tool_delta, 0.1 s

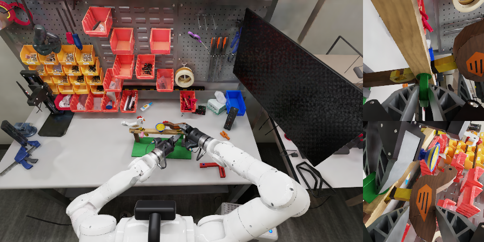R 29 815 608, -66 29 70, -40 -92 1, 33. L 20 885 588, 65 11 75, 20 -98 -3, 10. Camera 1046, 3 78 62, 100 -3 0

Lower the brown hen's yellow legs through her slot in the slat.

R502503504507499494467 L500500500500500500490
